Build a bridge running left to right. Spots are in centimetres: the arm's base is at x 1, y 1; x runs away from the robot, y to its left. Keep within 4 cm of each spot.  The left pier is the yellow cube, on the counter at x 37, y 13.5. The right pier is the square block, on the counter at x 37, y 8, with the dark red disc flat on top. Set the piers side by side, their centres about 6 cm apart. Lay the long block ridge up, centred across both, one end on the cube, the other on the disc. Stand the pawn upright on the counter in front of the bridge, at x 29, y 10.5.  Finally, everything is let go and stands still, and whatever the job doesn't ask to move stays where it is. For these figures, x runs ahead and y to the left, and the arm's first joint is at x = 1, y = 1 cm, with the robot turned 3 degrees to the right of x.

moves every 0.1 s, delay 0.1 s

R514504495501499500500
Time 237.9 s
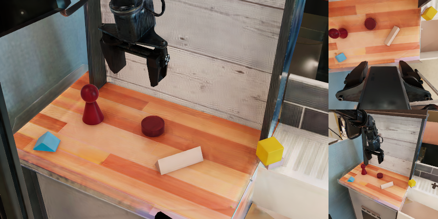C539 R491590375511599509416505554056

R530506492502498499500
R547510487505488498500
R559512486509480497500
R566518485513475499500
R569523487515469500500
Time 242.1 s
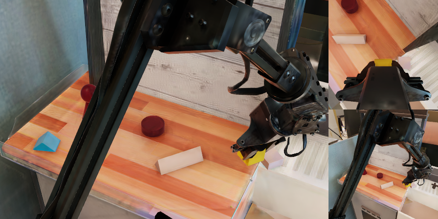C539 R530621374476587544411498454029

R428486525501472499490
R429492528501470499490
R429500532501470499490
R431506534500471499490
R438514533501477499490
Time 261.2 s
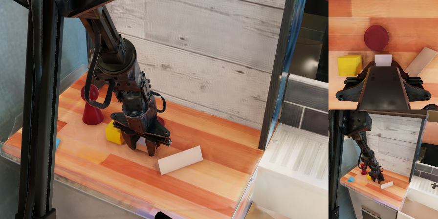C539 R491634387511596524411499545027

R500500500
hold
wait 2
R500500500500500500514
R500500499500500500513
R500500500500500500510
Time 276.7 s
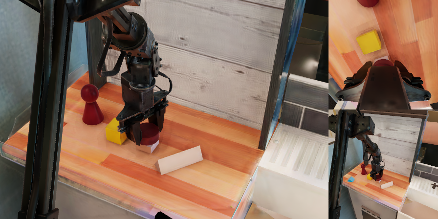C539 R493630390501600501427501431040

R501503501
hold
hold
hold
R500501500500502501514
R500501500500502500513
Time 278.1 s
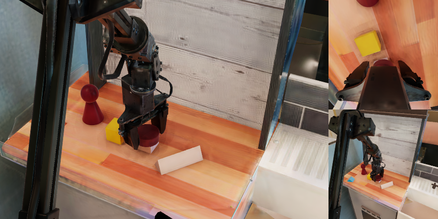C539 R493630390501600501429501429051

R514479490501469500500
R517488486500464500500
R518492486500461500500
R518495488501461500500
R519496489501461499500
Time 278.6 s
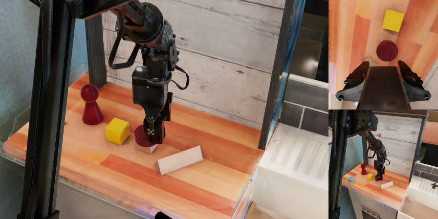C539 R500624386500600502486502401051

R519499488501464499500
R518500487501467499500
R515508487500478500500
R513514488499487501500
R507511492498494501500
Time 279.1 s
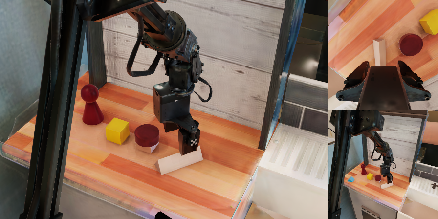C539 R508625383500600503541503409051

R503505495
R499503497
R499501498
R499501498
R499501498
R499501498
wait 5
R501504500500500499494
R501507500500500499494
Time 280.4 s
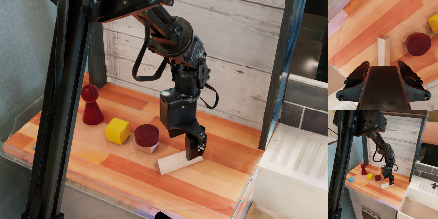C539 R509627381499600502544502410051

R501508500
R502507500
R503508500
R502507500
R503506501
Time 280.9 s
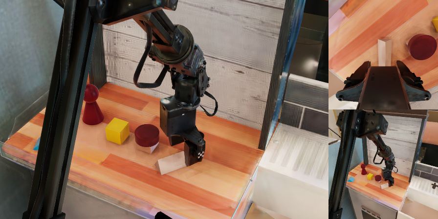C539 R509631381499600501544502410046

R502507502500500498500
R503507503
R503507503
R502507503501499499500
R502507504
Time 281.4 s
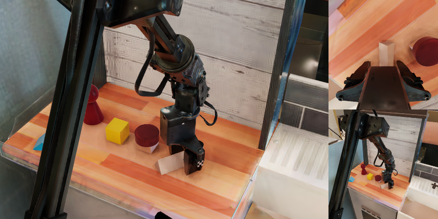C539 R509634380499600500543501410046

R500500500500500500500
R500500500
hold
hold
R500501501501500499466
R501503500500500500466
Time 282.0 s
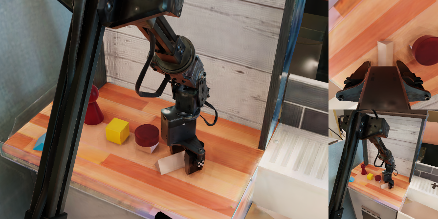C539 R510635381499600501543501410040

R500502501500500500479
R500501501500500500488
R499502500500499500488
R499502499500499500488
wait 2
R500489501
R499478502
R495467506501508498490
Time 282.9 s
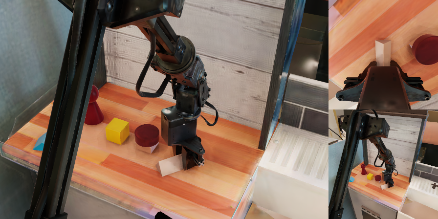C539 R510635381499600500543501410025

R491459512502517497490
R484461516504524497490
R477468519504527497490
R473481518501529498490
R471489518500529498490
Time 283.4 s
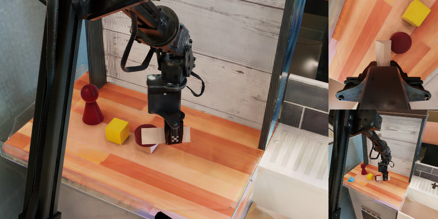C539 R503623384499600501502501400025

R470496517500524498490
R469500517501521498490
R477506513501512498490
R484510510501503499490
R493505506
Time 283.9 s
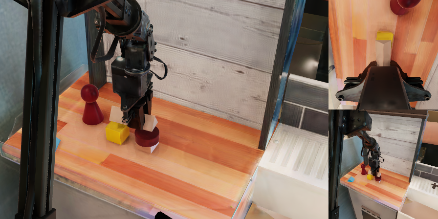C539 R491624390499600501464501407025

R498499503
R500495502
R500495503
R500495502
R500495503
R500495502
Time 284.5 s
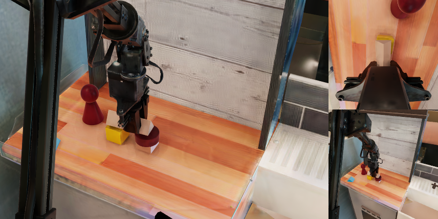C539 R489626391499600500463500407025

R500497502
R500498501
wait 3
R502502500
R504505499
R505507499
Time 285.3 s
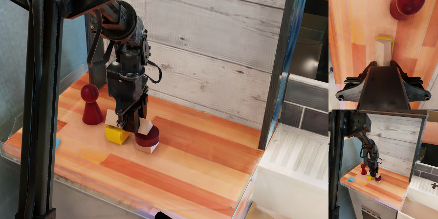C539 R489625391500600501463501407025

R505506499499501499490
R504507498
R504509499
R503508498
R503504498
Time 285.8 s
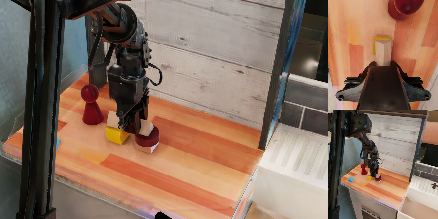C539 R489627392500600502463502407025

R502504498
R503504498
R502504498
R502504498
R502503499
R501503499
R500502499
R500500500
R500500500
hold
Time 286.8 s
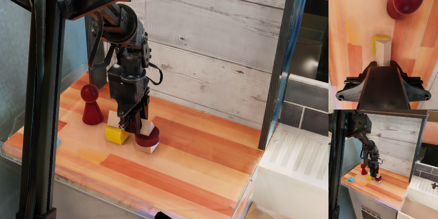C539 R490627392501600503463503407024

hold
hold
R500495499500500500528
R500489500501500500528
R500489501501500500520
R500488503
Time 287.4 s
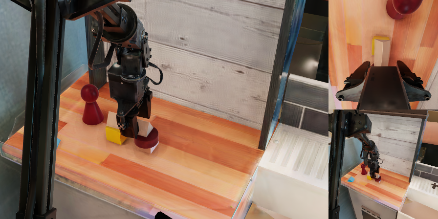C539 R490627392501600503463503407049

R497480504
R494471505
R486463513503510500500
R479459520504520500500
R469469524503525499500
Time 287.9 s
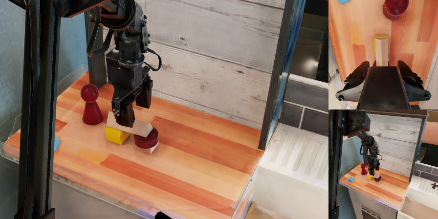C539 R488619393500600500451500413051

R462480525501528500500
R461489525501524500500
R461497524500521500500
R469506517500512501500
R476510512500503501500
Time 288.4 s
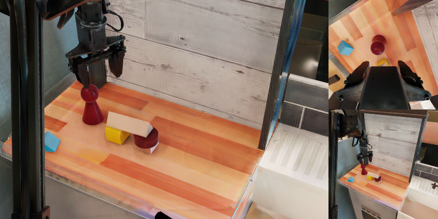C539 R473612404501600501417501444051

R486505505
R493499503
R495495501
R496495501
R496495500
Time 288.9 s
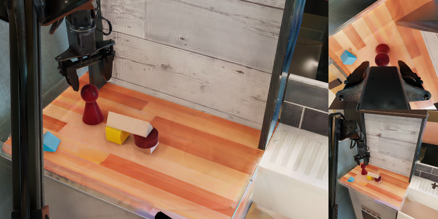C539 R469615406501600500416501445051

R496495500
R497496500
R497496501
R499498500
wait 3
R500514498
R499529496
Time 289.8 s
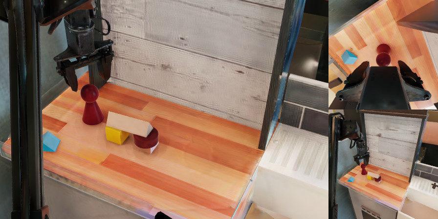C539 R469615406501600500416501445051

R499527497
R500526496
R500515498
R500507499
R500504499
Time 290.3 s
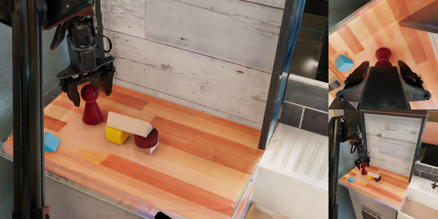C539 R469623406501600501416501445051

R500504499
R499503499
R500503499
R500503500
R500502499
hold
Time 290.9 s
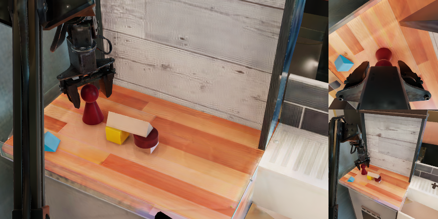C539 R469624406501600501416501445051

hold
hold
hold
R500499500500501500466
R500499501500501500466
R500500500500500500479
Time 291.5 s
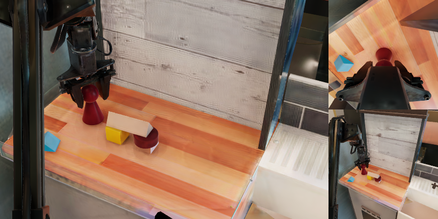C539 R469624406501600501416501446034

R500500500500500500489
R501500500500500500489
R500499501500500500489
R500485502501500500490
R499470504502500500490
R503462497
R507453493501501500490
R513455482
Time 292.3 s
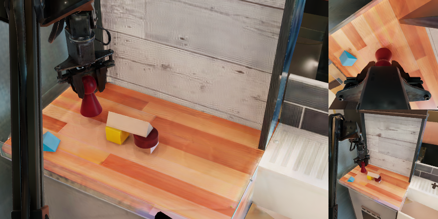C539 R469617405501600500416501446029

R518462471502500500490
R524479461
R528493456
R527509456502502501490
R524517458501502502490
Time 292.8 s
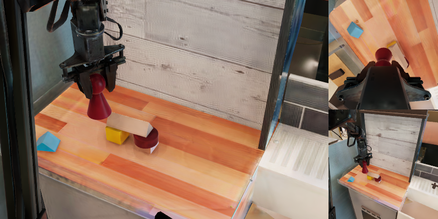C539 R476609388501600500416501445029

R522522465
R519524470
R513523479
R508522485499503501490
R504518493
